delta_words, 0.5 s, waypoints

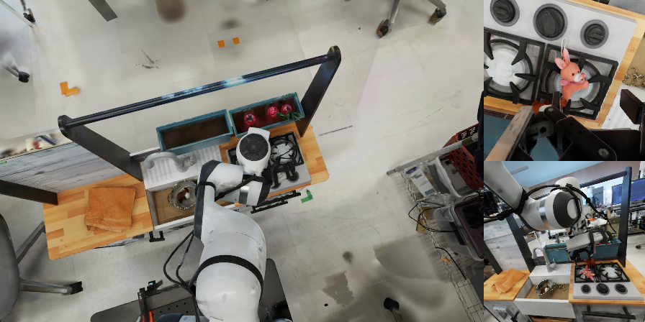R 32 979 226, 2 100 9, -86 6 -51, 72. Camera 1232, 0 97 24, 100 0 0

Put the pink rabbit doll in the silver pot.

R right 8 down 8 away 15 ccw 3 open 1
